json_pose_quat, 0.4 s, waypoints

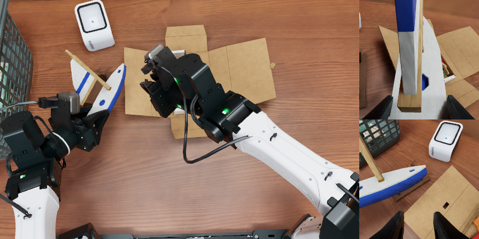R 353 92 224, 52 66 -54, 72 -68 -13, 27. L 299 216 181, 74 -53 -42, -39 -84 39, 44. Camera 31 32 901, 32 -1 -95, -3 -100 0
{"right": {"position": [0.353, 0.092, 0.224], "rotation": [0.240, -0.818, -0.321, -0.412], "gripper": 0.027}, "left": {"position": [0.299, 0.216, 0.181], "rotation": [0.275, 0.838, -0.078, 0.465], "gripper": 0.044}}

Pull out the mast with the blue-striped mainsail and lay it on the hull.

{"right": {"position": [0.338, 0.150, 0.236], "rotation": [0.284, -0.710, -0.448, -0.463], "gripper": 0.026}, "left": {"gripper": 0.030}}
